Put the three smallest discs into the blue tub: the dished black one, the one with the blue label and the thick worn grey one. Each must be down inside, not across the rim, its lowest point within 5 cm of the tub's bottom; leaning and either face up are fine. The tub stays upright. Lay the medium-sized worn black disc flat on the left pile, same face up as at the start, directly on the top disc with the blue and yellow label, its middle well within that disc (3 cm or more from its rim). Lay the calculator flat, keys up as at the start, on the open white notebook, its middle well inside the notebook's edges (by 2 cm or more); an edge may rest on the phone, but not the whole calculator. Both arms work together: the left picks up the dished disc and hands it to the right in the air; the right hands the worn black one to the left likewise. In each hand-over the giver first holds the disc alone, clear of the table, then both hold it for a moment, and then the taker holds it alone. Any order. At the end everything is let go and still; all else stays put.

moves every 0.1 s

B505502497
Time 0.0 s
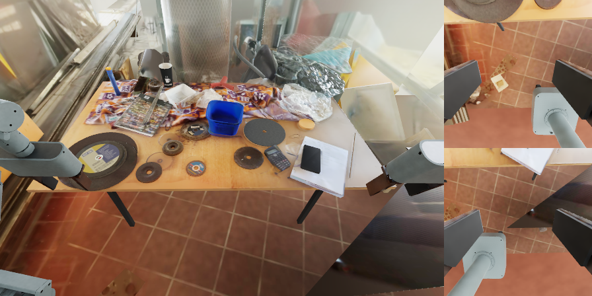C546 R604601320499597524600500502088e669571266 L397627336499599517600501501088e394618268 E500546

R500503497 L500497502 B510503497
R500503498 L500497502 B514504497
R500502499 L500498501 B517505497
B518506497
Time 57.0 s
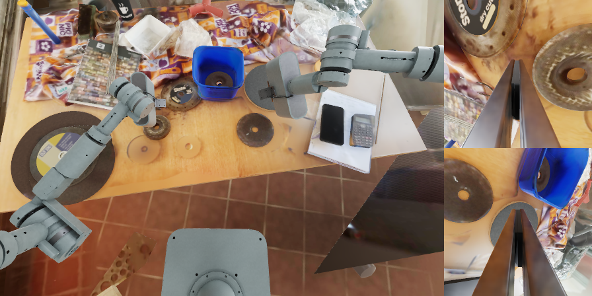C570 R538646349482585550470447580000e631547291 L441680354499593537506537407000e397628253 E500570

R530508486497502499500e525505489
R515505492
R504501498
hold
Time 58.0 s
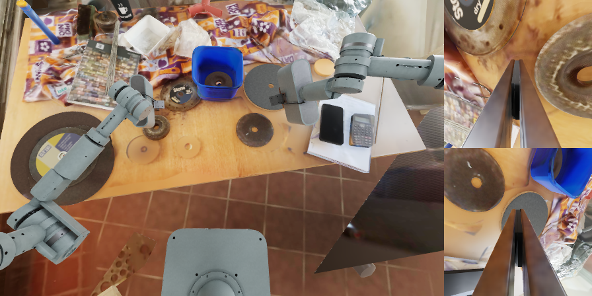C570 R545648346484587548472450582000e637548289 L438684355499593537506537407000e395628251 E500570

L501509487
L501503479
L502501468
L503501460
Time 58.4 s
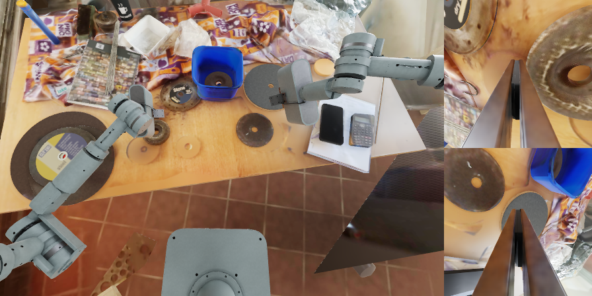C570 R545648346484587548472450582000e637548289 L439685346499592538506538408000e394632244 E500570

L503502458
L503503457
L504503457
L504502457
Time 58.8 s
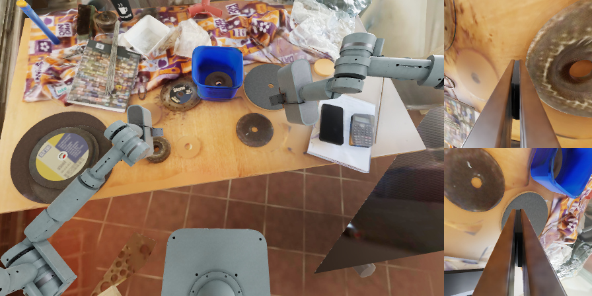C570 R545648346484587548472450582000e637548289 L439685328498593538506538408000e391636230 E500570

L503502456
L503502457
L503502457e489503470
L504502457e489502470
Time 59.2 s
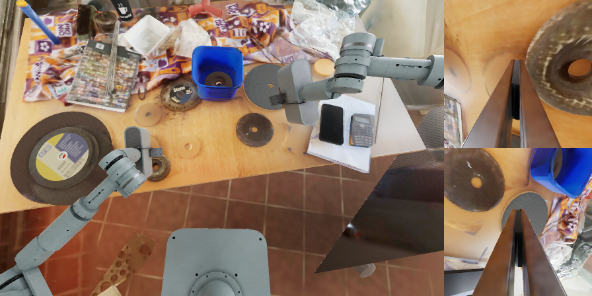C570 R545648346484587548472450582000e637548289 L440685311498592538506538408000e387638218 E500570

L503503461
L502502466
L501501477
L501501486
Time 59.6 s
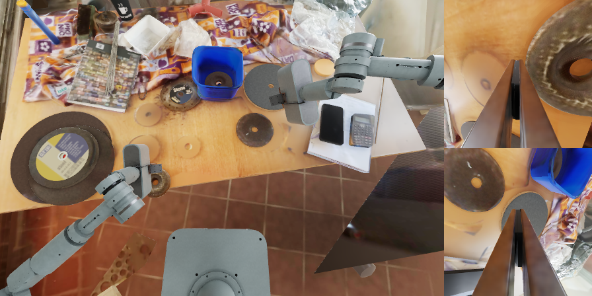C570 R545648346484587548472450582000e637548289 L441686299499593538506538408000e385638208 E500570

L501495495506500500500
L500488501512500501500
L500486490519498502500
L501485479525497503500
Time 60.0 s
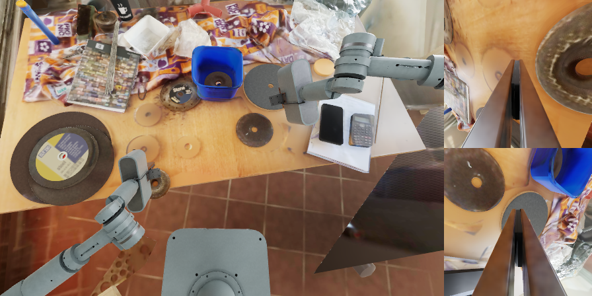C570 R545648346484587548471450582000e637548289 L441679298496581559508559420000e381636195 E500570

L503492456528498504500
L504495443531498504500e488471409
L506501433531502504500e485466422
L505503431532505505500
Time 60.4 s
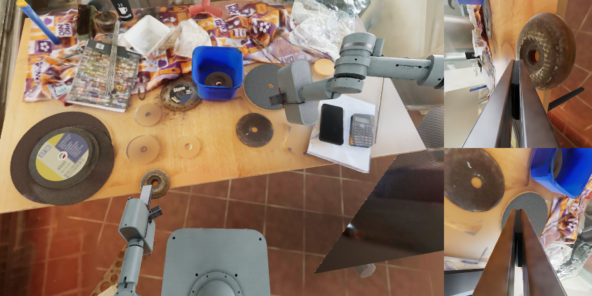C570 R545648346484587548471450582000e636548289 L442676275492544590507590457000e374627166 E500570

L503513449530505505540
L503521468528504504540
L502524486520503503536e523512510
L503520499514502502515e527512509
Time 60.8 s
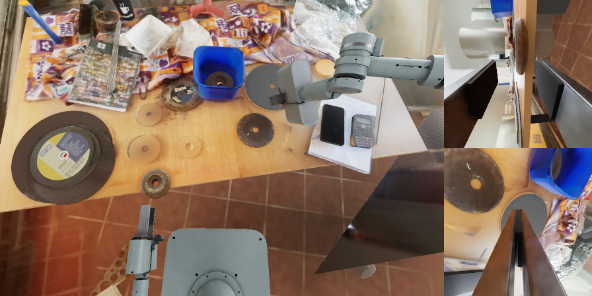C570 R545648346484587548471450582000e637548289 L442684263495508600501600492047e376627167 E500570

L500511502507499501500
L501503502
hold
hold
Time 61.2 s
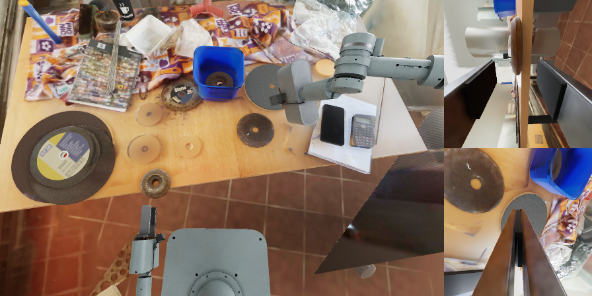C570 R545648346484587548471450582000e637548289 L442686263495504600501600496048e380629169 E500570

hold
L502500510
L505501521
L506500527
L505500528
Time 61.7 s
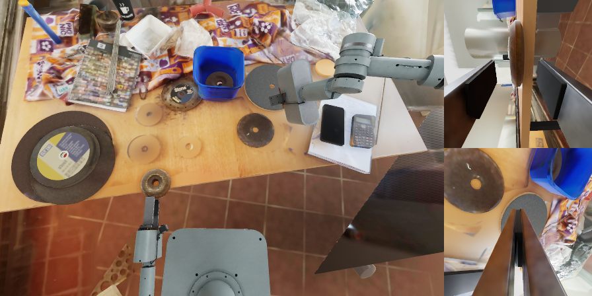C570 R545648346484587548471450582000e637548289 L444686272495504600500600496048e381631172 E500570

L502500521
L500499514
L500499506500500500460
L500500502500500500460
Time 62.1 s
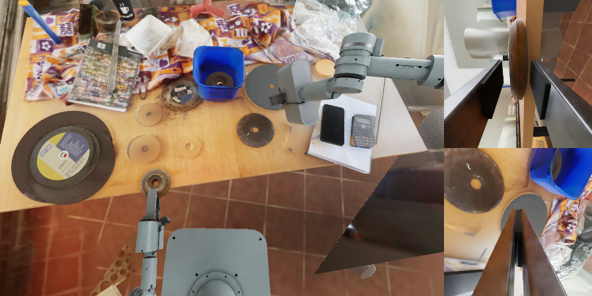C570 R545648346484587548471450582000e637548289 L445686277495504600501600496025e382632175 E500570

L500500500500500500469
L500500500500500500483
L500500500500500500483
L500500500500500500483
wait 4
L500486500
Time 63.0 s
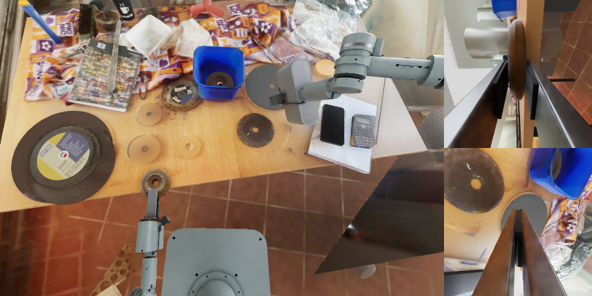C570 R545648346484587548471450582000e637548289 L445685277494504600501600496019e381632174 E500570

L500472500
L501459502
L502451505499501500490
L507452518497501500490
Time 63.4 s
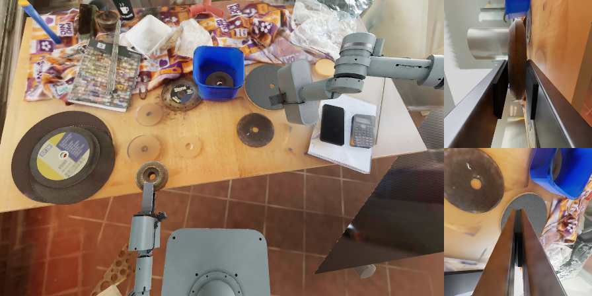C570 R545648346484587548471450582000e637548289 L446668280495506600500600494019e378629170 E500570

L511457528495501500490
L517464541494501499490e519504498
L521473550493501498490e531510506
L521478555493501499490
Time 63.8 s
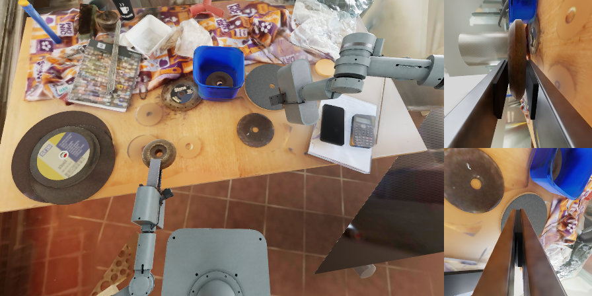C570 R545648346484587548471450582000e637548289 L455654300499518598499598482019e387632172 E500570

L522477557492502499490
L523478556491504500490
L523478557489505499490
L522480556487508501490
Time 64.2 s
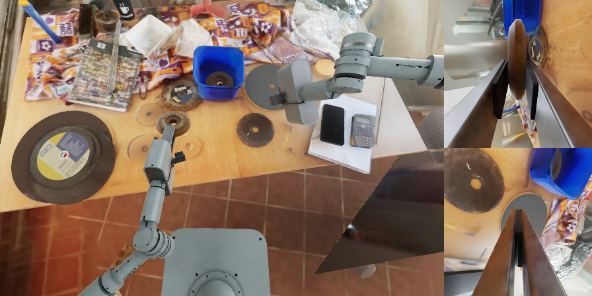C570 R545648346484587548471450582000e637548289 L465648321505533594495594467019e402637184 E500570

L524478558485510501490e523513576
L525476559484512502490e511508600
L526474559483515504490
L526473560483517504490
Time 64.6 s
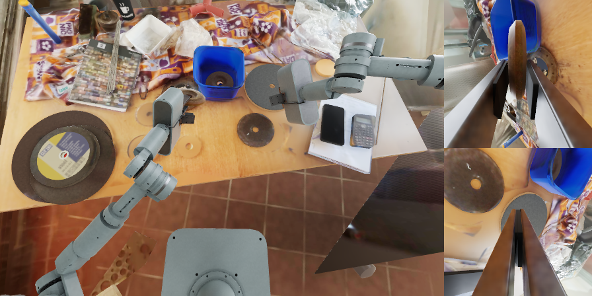C570 R545648346484587548472450582000e637548289 L475642344520558579481581445019e410637223 E500570

L525473561482518504490e500464623
L525482561483516504490e495452615
L523489562485515505490
L522511555490509504490
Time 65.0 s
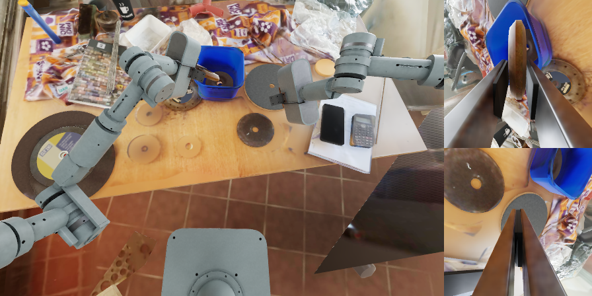C570 R545648346484587548472450582000e637548289 L487639368532577556462564434019e412621264 E500570

L522529549495504502490
L522542539497502501490
L519546534e511482518
L514540523e507487513
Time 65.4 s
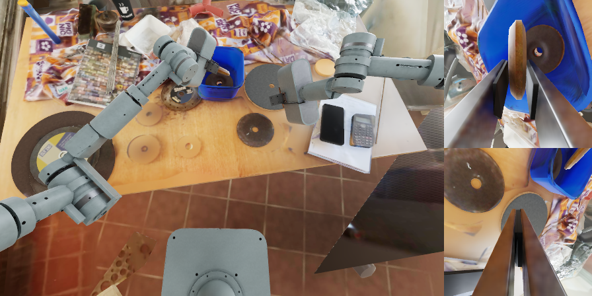C570 R545648346484587548472450582000e637548289 L496657383532579552459561432019e418612274 E500570

L507531515
L504524507
L501517501
L500509500
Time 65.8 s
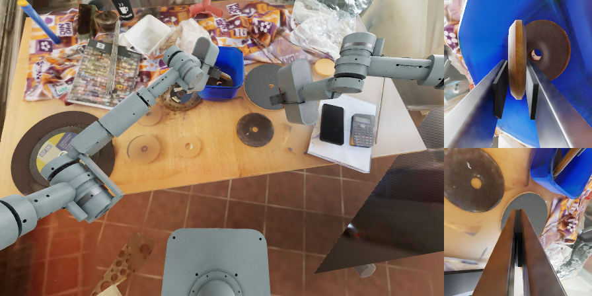C570 R545648346484587548472450582000e637548289 L497666386532579552459561432019e420610275 E500570

L499503500
hold
hold
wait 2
R494510506497500499500 L500500500500500500521
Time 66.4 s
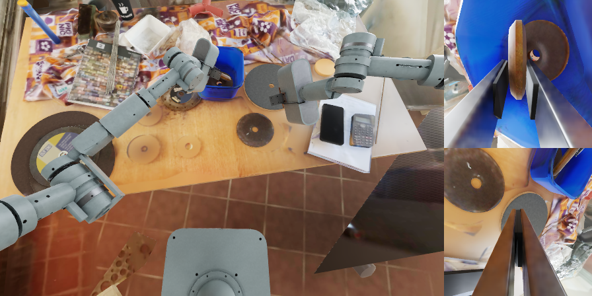C570 R545649346485587547471451582000e635549289 L497666386532580551459561432021e420610275 E500570

R488520511494500498500 L500500500500500500521
R479532517490500496500 L500500500500500500515
R472541522486500495500
R468545523485500495500 L497489494
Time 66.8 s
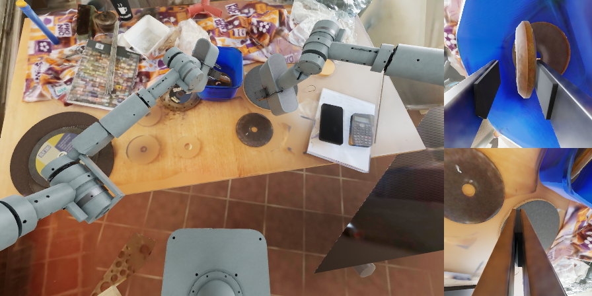C570 R536663355490594532468466588000e618557294 L497665385532580551459561432039e419611274 E500570

R467546524485500495500 L493478488
R472540518488500497500 L491473485e481506497
R476537512490501498500 L490468483e481505498
R487528504496501499500 L483463474
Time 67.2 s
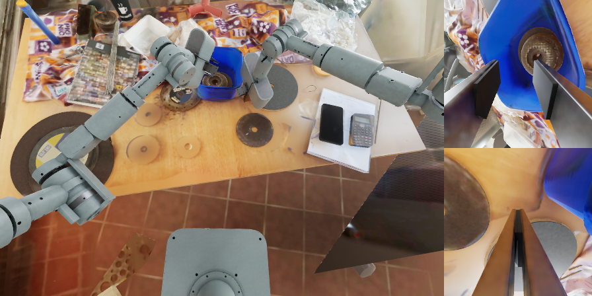C570 R526679363495598517466482593000e592569295 L493651379532579552459561432039e413614272 E500570

R494519496 L479456467
R501510493503500501500 L471473458504495499500
R503503493505500502500 L465489452507490497500
R505501494504499501500 L463510450508486497500
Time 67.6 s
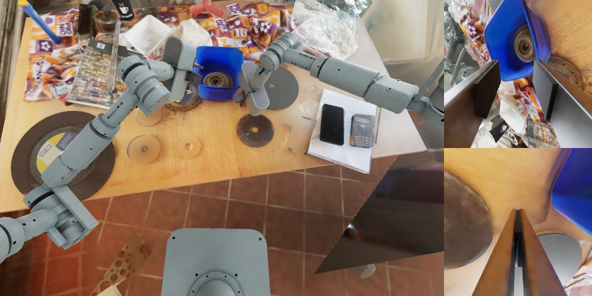C570 R525682360492598521467478592000e594572294 L480641362528574561469568433039e404624258 E500570

R505501494504500501500 L462524450509483497500
R502500497 L463531449508483497500
R502500500e503504498 L463530450508484497500
Re500505498 L472524461506488498500
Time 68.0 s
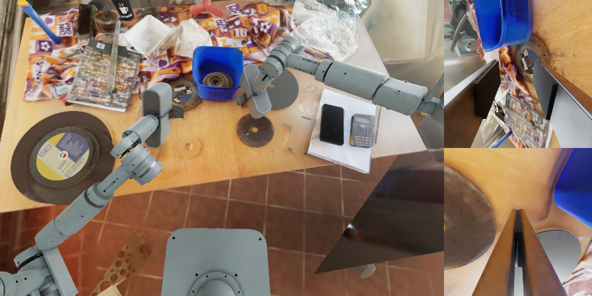C570 R526682359492597524468475591000e598572294 L464651343514564576488577437039e397637229 E500570

L482519472503492499500
L491510485501496499500
L498504495
hold
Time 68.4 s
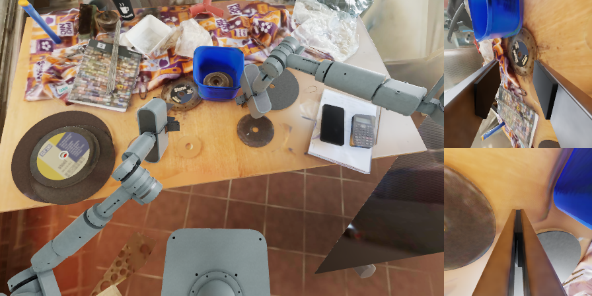C570 R526682359492597524468475591000e598572294 L460655337511562577493578438039e395639218 E500570

hold
hold
R503506499
R506512499
R506514498
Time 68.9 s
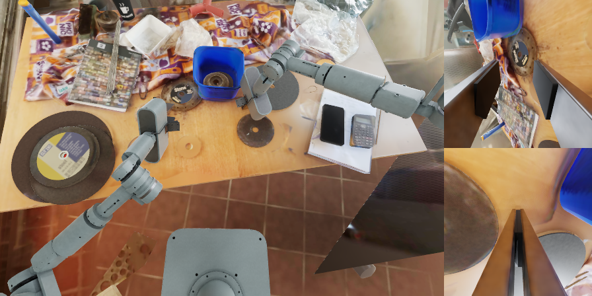C570 R527685358491597524468475591000e599574293 L460655337511562577493578438039e395639218 E500570

R504513498
R503508493
R504504489
R506502485
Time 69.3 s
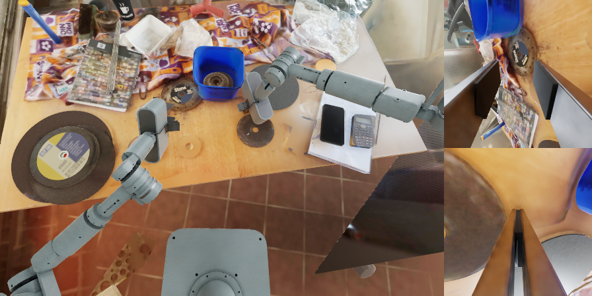C570 R529688356491597524468475591000e601575292 L460655337511562577493578438039e395639218 E500570

R508501482
R509501479
R510501477
R510500476
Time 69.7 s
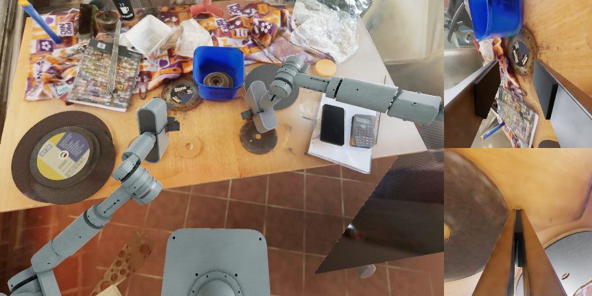C570 R532688347491597525468474591000e609574292 L460655337511562577493578438039e395639218 E500570

R510500477
R510500476
R511500476
R510500476
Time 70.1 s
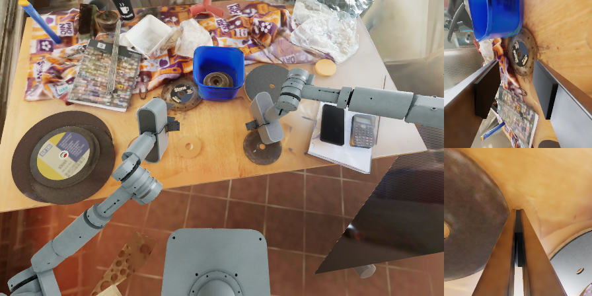C570 R536688337491597525468474591000e616572291 L460655337511562577493578438039e395639218 E500570

R510501476e516503495
R510501476e516504494
R510501476
R509500478
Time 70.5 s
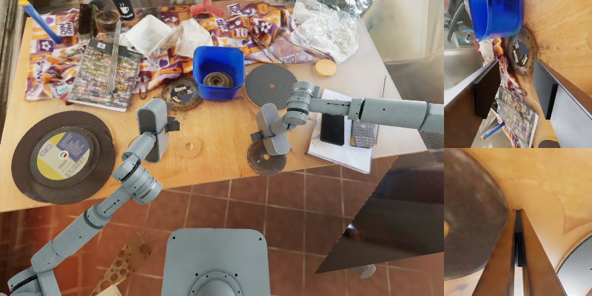C570 R539688327491597525468474591000e622573289 L460655337511562577493578438039e395639218 E500570

R508500480
R507500484
R505500489
R502497495505500502500
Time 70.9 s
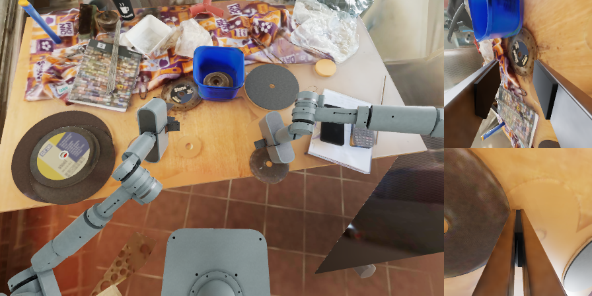C570 R542688321491596526468472591000e626573288 L460655337511562577493578438039e395639218 E500570

R500495500511499504500
R500492501516499506500
R499490502518500507500
R505491484521501507500
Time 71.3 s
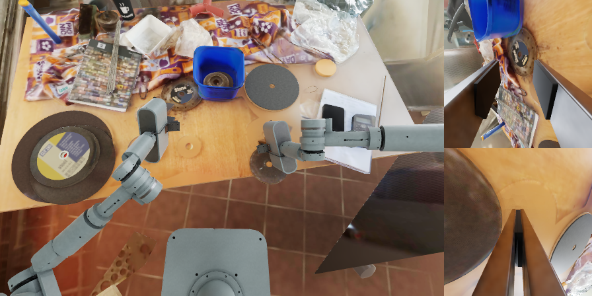C570 R542684322483585550472447580000e632577283 L460655337511562578493578438039e395639218 E500570

R512493466525503508500
R517496442527504510500e525562449
R521497428529505510500
R521502417530504510500
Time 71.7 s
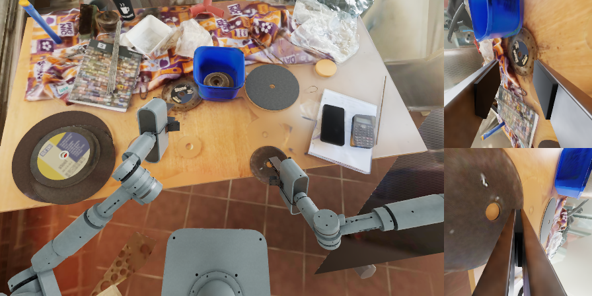C570 R550680301479553582486415551000e639600263 L460655337511562578493578438039e395639219 E500570

R517502416531503510500
R512512434529502508532
R505521459525501506532
R501518479519500505520
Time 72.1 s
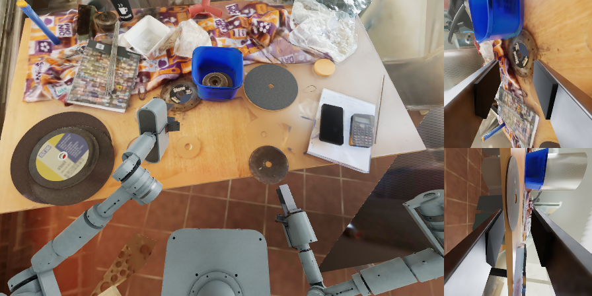C570 R555685278479512597497401512033e631622239 L460655337511562577493578438039e395639218 E500570

R498517492513499503500
R499508499507500501500
R498502499
hold
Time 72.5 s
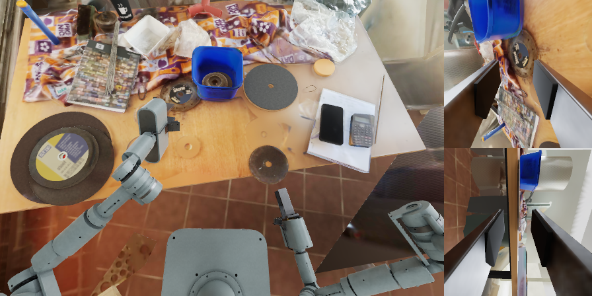C570 R555688277479503598499400503033e625627235 L460655337511562577493578438039e395639218 E500570

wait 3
R494500510
R488501520
R485500527
R485500528
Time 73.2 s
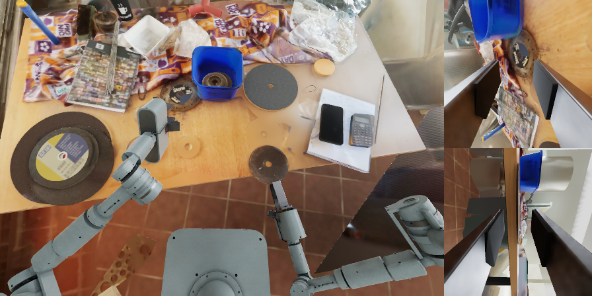C570 R550688285478503598499400503033e623626238 L460655337511562577493578438039e395639218 E500570

R490499522
R495499514
R499500507500500501468
R500500502500500500468
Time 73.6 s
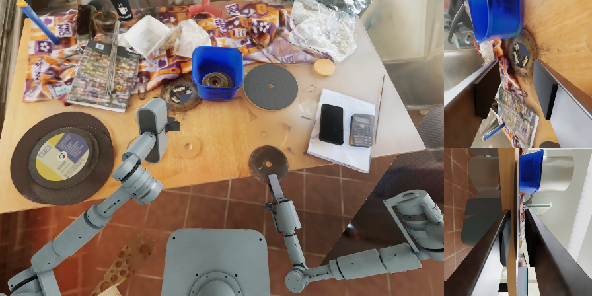C570 R548688290478503598499400503009e622626240 L460655337511562577493578438039e395639218 E500570

R500500500500500500485
hold
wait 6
R500486500 L503500487505500500493
R500472500 L506500474510500499493
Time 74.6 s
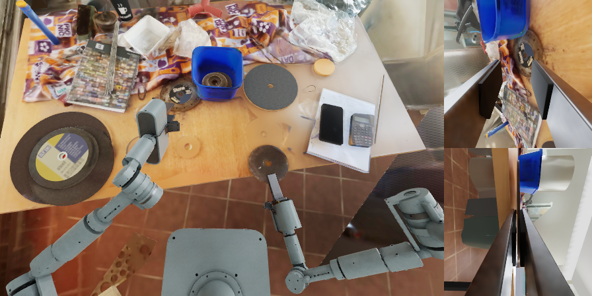C570 R547684291479503598500400503002e623624242 L461653335511557582494583444033e394639212 E500570

R492459502500498500499 L511504452515500498500
R487453503500495500499 L514505437520500497500
R469459507499489501499 L516506427520504497500
R454469510498484501499 L517506424518508497500
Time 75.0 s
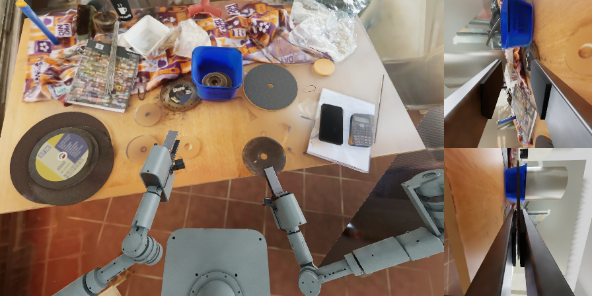C570 R538668293468504595500400505003e628617252 L466652310516529594499596471032e385636184 E500570

R445476512498482501499 L516504429515511496500
R441481513499480501499 L516503435513513496500e457481478
R440482514499479501499 L510501454510510497500e471486487
R441483513498480502499 L505499470507507499500
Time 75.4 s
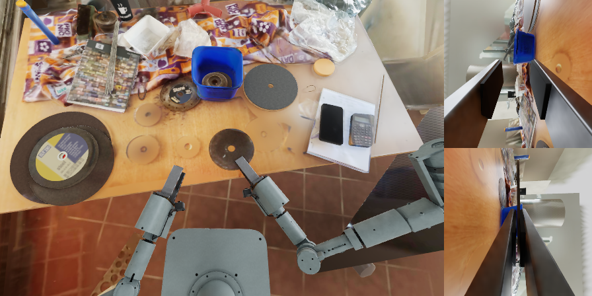C570 R509659299438507578499400508003e623605269 L472653285533510594502599489032e370628174 E500570

R441482513499481502499 L503500485503504500500
R442483512499481501499 L501501496e504497488
R457486510500485501499 Le509498484
R471489508500490501499
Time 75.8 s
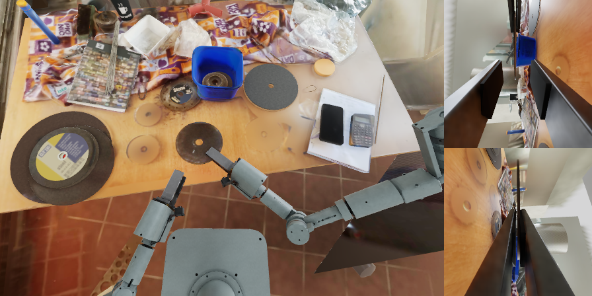C570 R491654302423507563499400510003e618596278 L472653284534510594501599489032e369627172 E500570

R485495504500495500499
R496497502
hold
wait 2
L503501512
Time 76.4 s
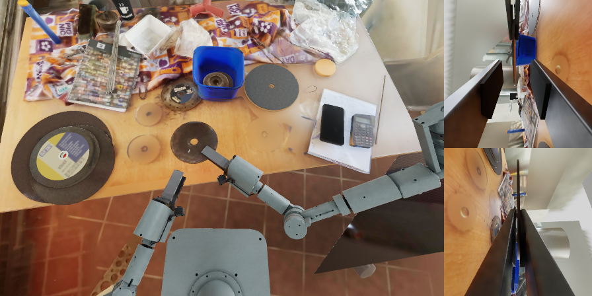C570 R489654303421507561499400510003e616595280 L472653285534510593501599489032e370628173 E500570

L505502525
L507502530
L508502530
L507501525
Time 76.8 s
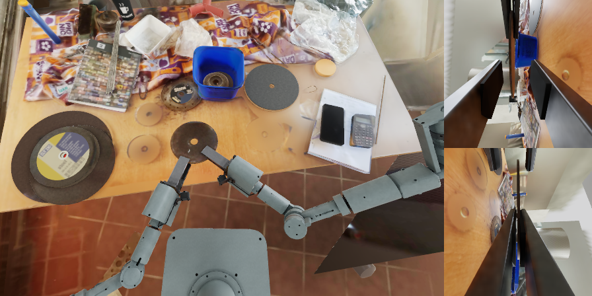C570 R489654303421507561499400510003e616595280 L476654296534510593501599489032e375631177 E500570

L505500519e513506506
L503501510500499500468e509503502
L500500503500499500468
L501500500500500500486
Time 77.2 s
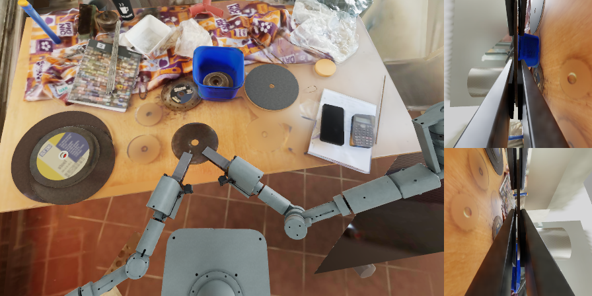C570 R490655302421508560499401511003e616595280 L477654300533510594501599489002e378633179 E500570

hold
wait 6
R500500501500500500525
R500500501500500500525
R500500500499501500515
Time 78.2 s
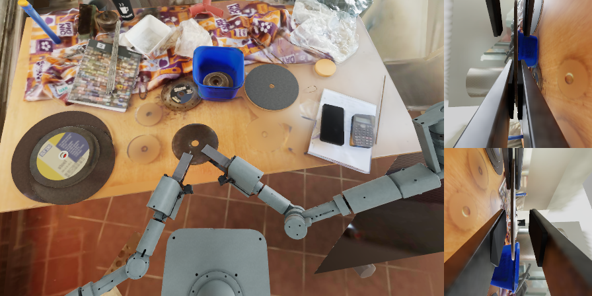C570 R490654303421507561498400509027e616595280 L477655300533510594502599488002e378633179 E500570

hold
hold
hold
R509500493
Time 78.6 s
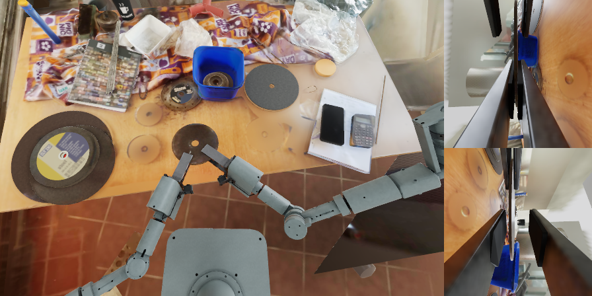C570 R489653302421507561499400510027e617595280 L477655300533510594502599488002e378633179 E500570

R518499487
R528498482
R534498479
R539498482 L485500500500499500499
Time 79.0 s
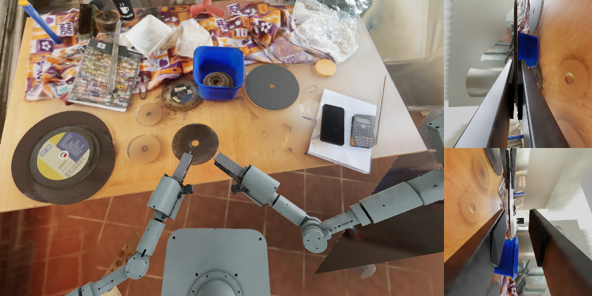C570 R501651294421506561499400509027e625593278 L476655300533510594502599489002e377632179 E500570

R544497484 L469501500499497500499
R535498490 L450503499498496501499
R524499494 L439504498497495501499
R512500497 L434504498498494502499
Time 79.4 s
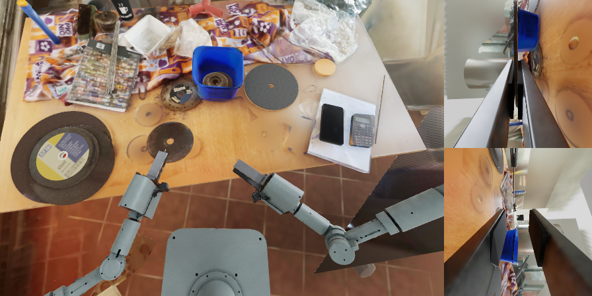C570 R513651290421507561499400509027e634590276 L454655301526512596502599487002e364626176 E500570

R503500499 L436504498498494501499
L434504498497494501499e452473504
L433503498497494502499e451470508
L435503498498495502499
